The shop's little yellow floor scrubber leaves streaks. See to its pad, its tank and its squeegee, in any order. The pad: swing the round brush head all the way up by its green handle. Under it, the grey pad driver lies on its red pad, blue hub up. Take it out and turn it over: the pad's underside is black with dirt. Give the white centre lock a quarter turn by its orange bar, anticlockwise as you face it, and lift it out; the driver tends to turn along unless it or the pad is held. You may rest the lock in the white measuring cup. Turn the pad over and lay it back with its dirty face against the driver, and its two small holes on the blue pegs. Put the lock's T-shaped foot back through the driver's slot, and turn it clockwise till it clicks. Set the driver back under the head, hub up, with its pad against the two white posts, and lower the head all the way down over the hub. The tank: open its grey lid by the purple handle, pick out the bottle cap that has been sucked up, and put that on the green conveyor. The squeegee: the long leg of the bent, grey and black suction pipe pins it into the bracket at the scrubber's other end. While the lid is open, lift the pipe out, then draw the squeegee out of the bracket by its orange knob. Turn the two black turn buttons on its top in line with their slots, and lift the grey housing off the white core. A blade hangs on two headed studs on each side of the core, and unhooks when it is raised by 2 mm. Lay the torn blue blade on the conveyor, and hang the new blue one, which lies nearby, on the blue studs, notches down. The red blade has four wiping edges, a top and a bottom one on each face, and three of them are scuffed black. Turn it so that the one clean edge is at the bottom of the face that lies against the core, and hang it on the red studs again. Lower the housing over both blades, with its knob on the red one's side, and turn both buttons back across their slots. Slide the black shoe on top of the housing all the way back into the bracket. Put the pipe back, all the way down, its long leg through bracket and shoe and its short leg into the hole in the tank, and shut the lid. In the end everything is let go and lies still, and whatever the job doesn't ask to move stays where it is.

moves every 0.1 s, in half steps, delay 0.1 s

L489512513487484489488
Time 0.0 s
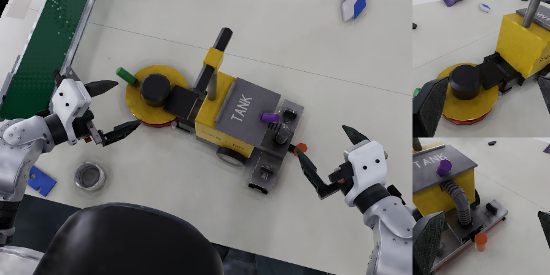C574 R547652294460536584590499544083e552638212 L468653311581532549554491416082e422642243

L477526524476470477488
L463540541458452463475
L455546551450444459481
L452552554443440455474
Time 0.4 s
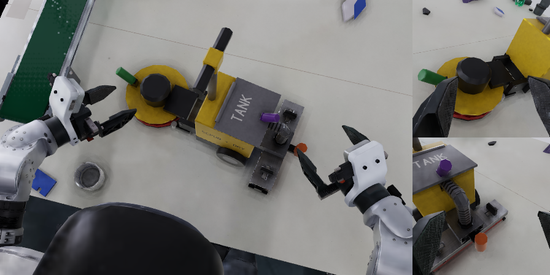C574 R547652294460536584590499544083e552638212 L464659317573529561568465436055e426645244

L453556551441440455483
L458550544444448461489
L464544536450454467500
L478526520468474481500
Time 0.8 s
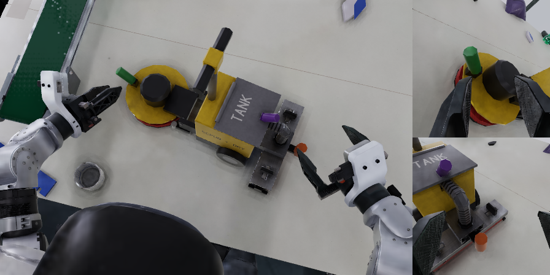C574 R547652294460536584590499544083e552638212 L456667325557536574571434477037e433648248

L493514506485490489500
hold
L502496501
L504494501
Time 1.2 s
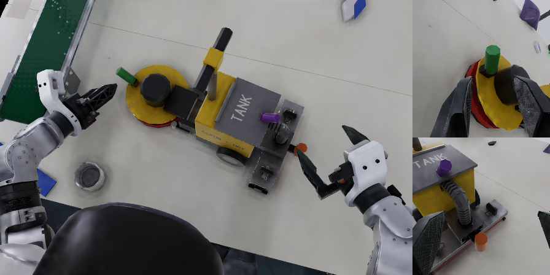C574 R547652294460536584590499544083e552638212 L455670326555539574569429485037e434648249

L505494503
L504496501
L504496501
hold
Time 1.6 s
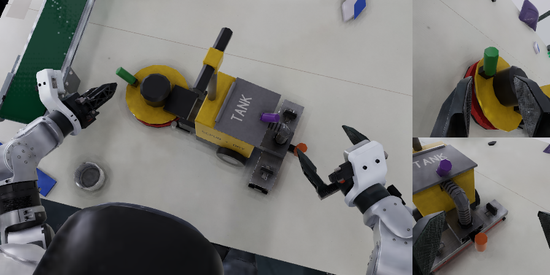C574 R547652294460536584590499544083e552638212 L455669326555538574569429485037e434648250

hold
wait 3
L508506516
L515512527498498499500
L514520530
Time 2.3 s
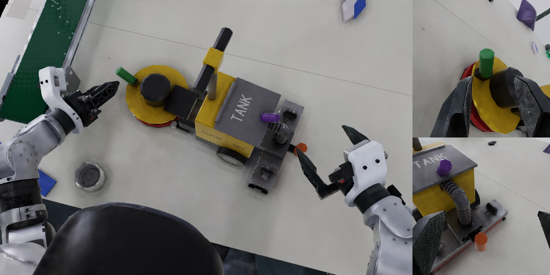C574 R547652294460536584590499544083e552638212 L457669329556537574568429483037e435648251

L510524522
L511524518
L512518515
L512516514
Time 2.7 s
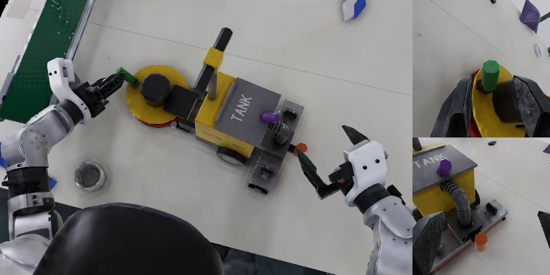C574 R547652294460536584590499544083e552638212 L458671332555538574569429485037e436647255

L508512508
L508512506
L508510508
L511510512
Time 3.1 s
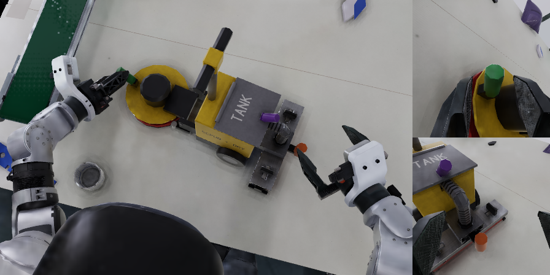C574 R547652294460536584590499544083e552638212 L460672334555539574569429486037e437647257

L511510510
L507510504
L506506499
L504504499500500498474
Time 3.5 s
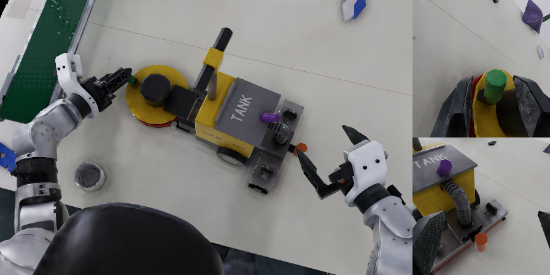C574 R547652294460536584590499544083e552638212 L461673336555539574569429486037e438647258

L504502499500500498474
L504502499500500498485
L504502499500500498494
L504502499500500498494
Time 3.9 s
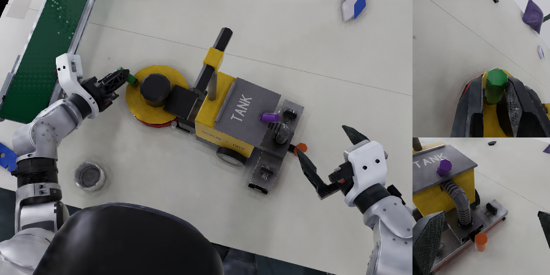C574 R547652294460536584590499544083e552638212 L461673336555539574569429486018e438647258

L504502499500500498494
L504502499500500500504
L504502499
hold
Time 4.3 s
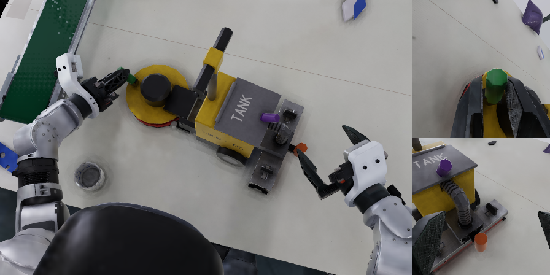C574 R547652294460536584590499544083e552638212 L461673336555538574569429486018e439647258

hold
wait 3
L505482497513508511500
L509462494526516522500
L515440492543522532500
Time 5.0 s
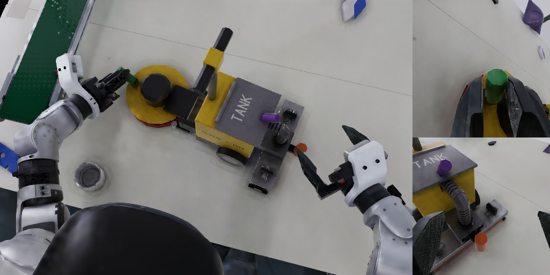C574 R547652294460536584590499544083e552638212 L461672335555537575572433481018e438647257

L520428491549524537500
L526426489553524538500
L531426486553524538500
L537428484555522537500
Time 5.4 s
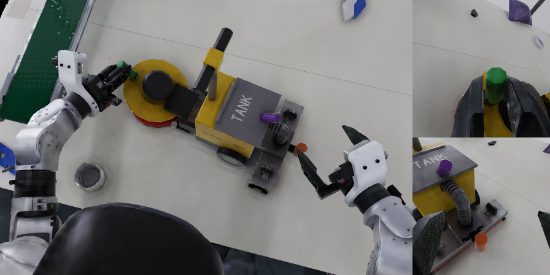C574 R547652294460536584590499544083e552638212 L464661333557529577580459456017e436648253

L543430481557522537500
L548434477557518537500
L550438477555518536490
L555444473555514536490
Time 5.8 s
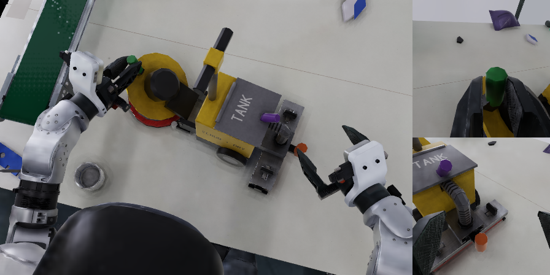C574 R547652294460536584590499544083e552638212 L472651330561517577579491440018e434648250

L555452472553512536504
L559458471555510536500
L560466468554510534490
L562474468554506534490
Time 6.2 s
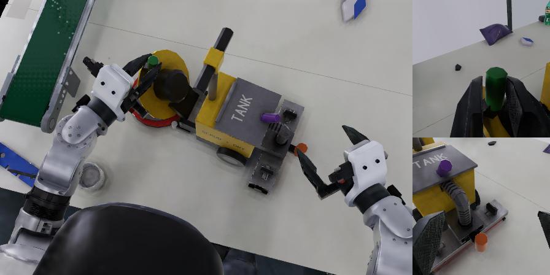C574 R547652294460536584590499544083e552638212 L483644325564506576573525437018e435649249

L564480467554504534504
L560488468550504535500
L556494469547502531490
L545498474540502527490
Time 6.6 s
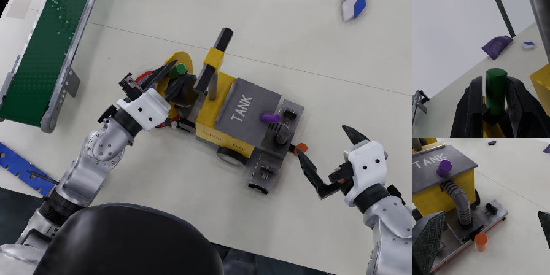C574 R547652294460536584590499544083e552638212 L493642321566497575566552445018e436649248

L534500481533500523504
L519500487520500515500
L507500494512500507500
L500500498507500504500
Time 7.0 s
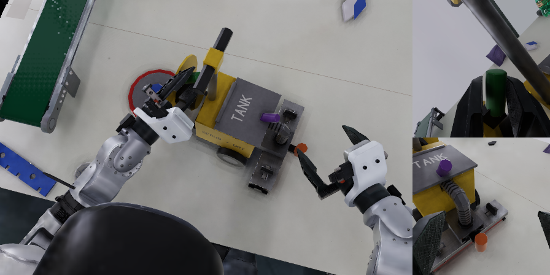C574 R547652294460536584590499544083e552638212 L499642318566493575559566454018e438650248

hold
hold
hold
L496500499
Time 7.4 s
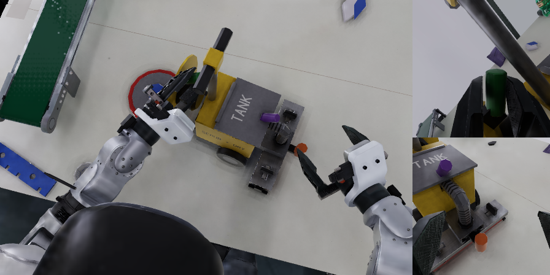C574 R547652294460536584590499544083e552638212 L499642318566492574559567455018e438650248

L496500499
hold
L496500501500500500490
hold
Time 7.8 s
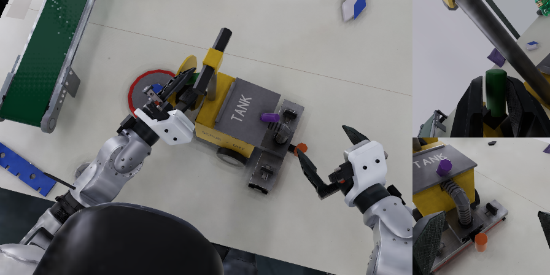C574 R547652294460536584590499544083e552638212 L499642318567492574558568455018e438650249

L496500501500500500504
L498500500500500500516
L498500500500500500516
L499500502498498499511
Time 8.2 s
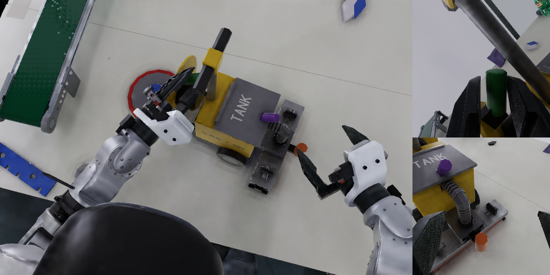C574 R547652294460536584590499544083e552638212 L498642318567492574558569456026e437649249

hold
hold
hold
hold
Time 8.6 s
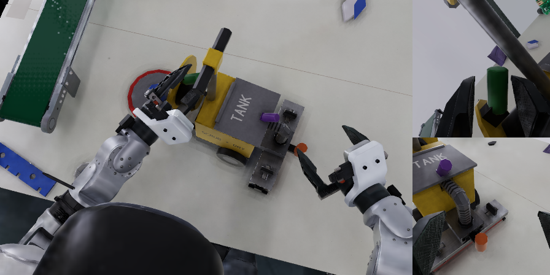C574 R547652294460536584590499544083e552638212 L498642318566492574558568456032e437649248

L485500481
L470504464
L450500457491504506500
L438488460483508513500
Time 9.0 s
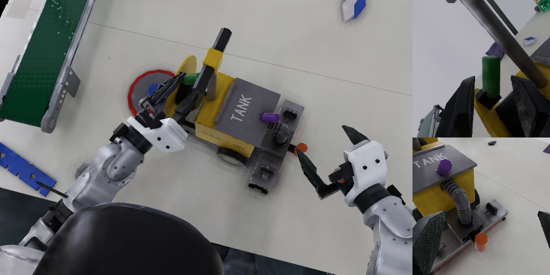C574 R547652294460536584590499544083e552638212 L494644313567496574556568453032e432648244

L425492474461512525506
L420498485446516532506
L425516505435518535508
L432534517429518537505
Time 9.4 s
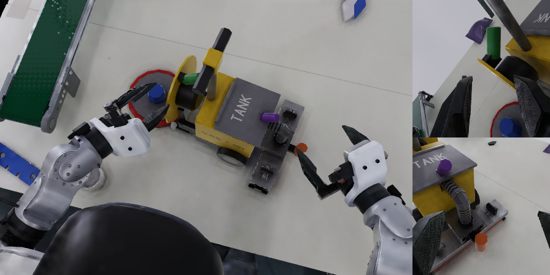C574 R547652294460536584590499544083e552638212 L481645309572529563537561430039e423641245

L445554535427516537507
L450574546423512538505
L459598556419508539505
L465614558418504542500
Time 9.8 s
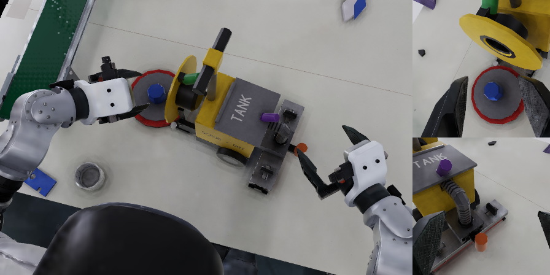C574 R547652294460536584590499544083e552638212 L475653317567566534516533407046e422632262

L469612556430500541500
L467612548441498542500
L470574526464498528500
L469536514484496517500
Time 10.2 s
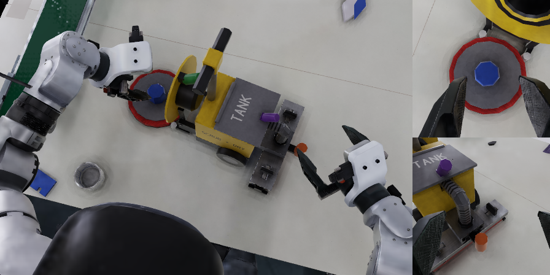C574 R547652294460536584590499544083e552638212 L474670324552585505509500400048e433627278

L477510506496496507500
L490496509
L492492510
L495490512
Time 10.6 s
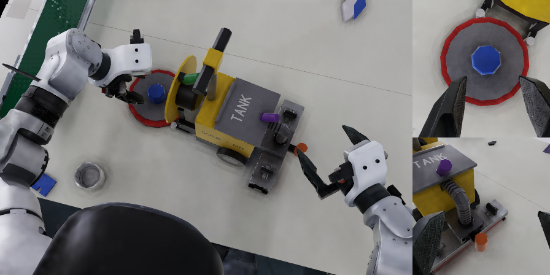C574 R547652294460536584590499544083e552638212 L471672324549587502509497400048e435626280

L497492511
L496494507
L497496505
hold
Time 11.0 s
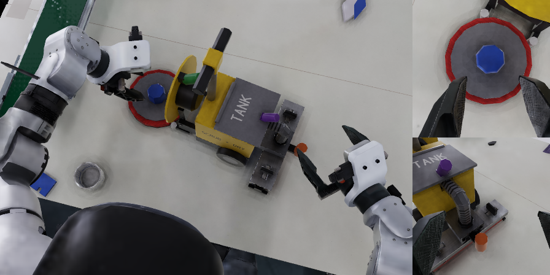C574 R547652294460536584590499544083e552638212 L471671325549587504511498401048e436626280

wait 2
L511516501502494500500
L519530501502488500500
L518530499502488500500
L518528499502492500500
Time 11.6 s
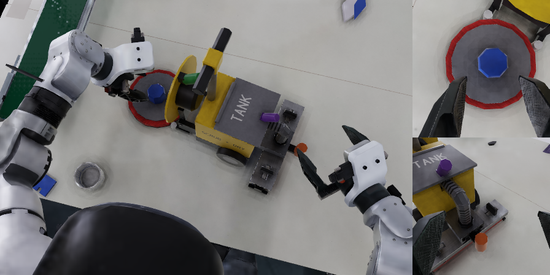C574 R547652294460536584590499544083e552638212 L473674325549587507515499401048e437627279

L515526500
L512524499
L506524499
L508522498
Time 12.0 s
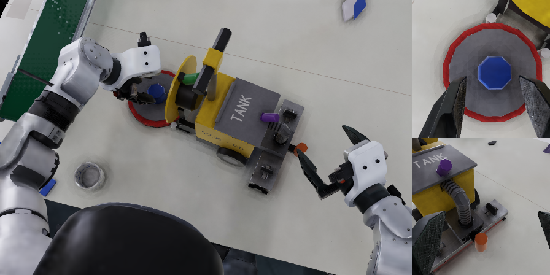C574 R547652294460536584590499544083e552638212 L475677326550586509517500402048e438629279

L510522498
L510520498
L510518499
L512518499
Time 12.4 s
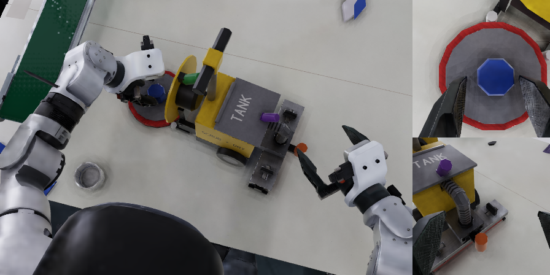C574 R547652294460536584590499544083e552638212 L476680326550586509518500402048e440630279

L510514499
L506508499
L503506497
L503504497500500500473
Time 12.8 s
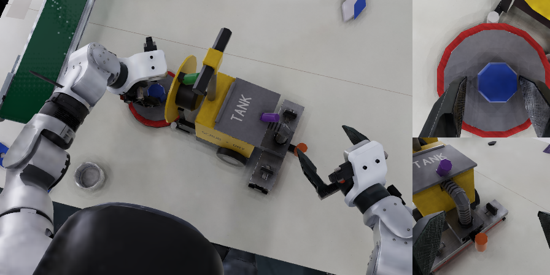C574 R547652294460536584590499544083e552638212 L477681326550586509518500402048e441630280

L503504497500500500473
L505504497500500500483
L503504495498500500487
L503504495498500500487
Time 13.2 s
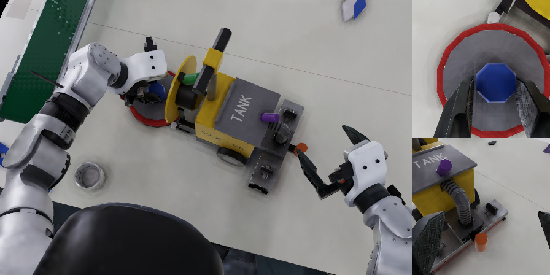C574 R547652294460536584590499544083e552638212 L477681326549586509518500402034e441630280

L503504495498502500487
L501504498
L501504498
L501504496
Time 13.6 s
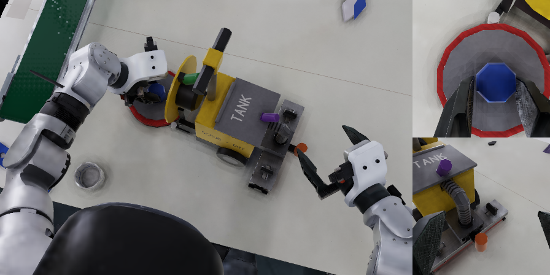C574 R547652294460536584590499544083e552638212 L477681326549587509518500402034e441630280

L503504495
L503504495
L503504495
L503504495
L501504496
R468486488492482502485 L488480501500500498490
R438474477487466505485 L474458505499498496490
R397454460480444509471 L449438488494492469490
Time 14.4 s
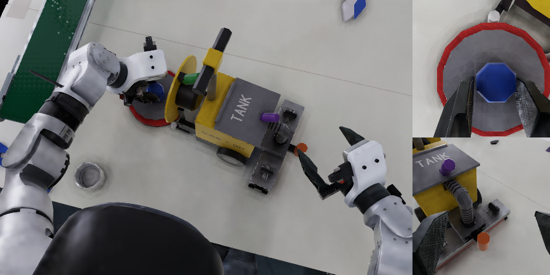C574 R545651293456538581588500548073e553637213 L476681326549587509518500402034e440630279

R374448452474432513478 L438426475491486440490
R362444445468426512467 L440414458487482417490
R361448441464424513477 L459402453488480406490
R364452436464424513474 L471404441482476406490
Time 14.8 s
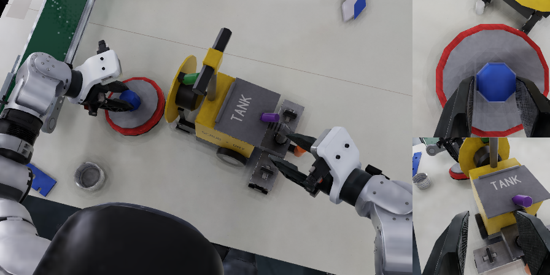C574 R521639286423543547558513581029e560630223 L463672317577564506526478406034e427632269

R367456433462426512484 L476402440480472406490
R385464439463434509491 L491402434477472409490
R403472444465444507500 L501404432473472410490
R446490466474468505500 L518408425469476411490e479514402
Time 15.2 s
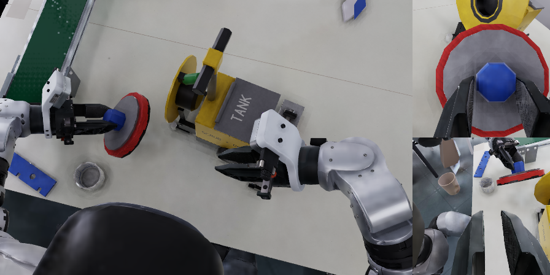C574 R500630276410543505519530594014e560626239 L461661303597520515523447418034e420636253

R480498485484486502500 L525412421465476414490e490512397
R499504496492498500500 L537414420462478415490
L547418418460480415490
L552424421456482418490
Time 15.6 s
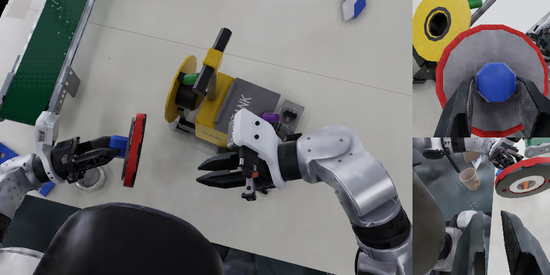C574 R497630274410543497513536592014e558625244 L466651290594482529506424435034e420639236

L556428420455484421490
R499498502 L554436428459488428490
R499498502 L550444438463490437490
Re505490497 L531464461478496462490
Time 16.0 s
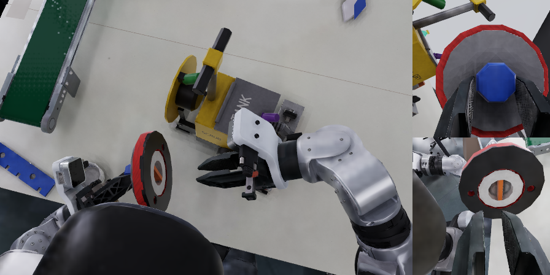C574 R497630274410543496513537592014e558624244 L476640276573453550472413458034e430641217

Re507492496 L513478478491500480490
L502490491498502492490
L498492492499502494490
L498492492
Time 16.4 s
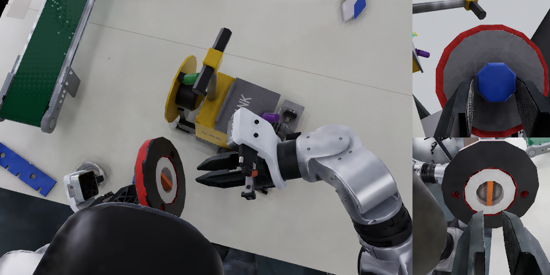C574 R497630274410542496513537592014e559624244 L478638275569450552467414461034e433640213

L498494492
L499494494
L499496496
hold
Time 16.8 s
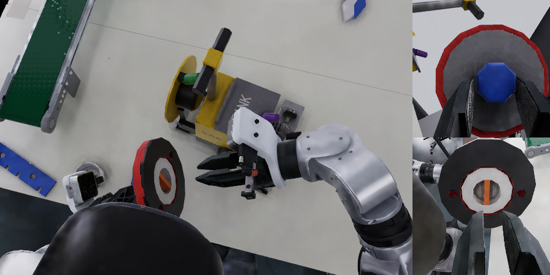C574 R497629274409542496513537592014e559624244 L478637274569449552466414461034e433640213

hold
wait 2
R483510498
R466518494500500502500
R469516491
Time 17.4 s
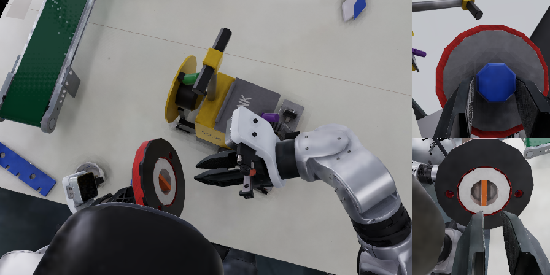C574 R494630274409542497514536592014e558625245 L478637274569449552465414462034e433639213

R470520489
R471520491500498500500
R468520490
R480514493
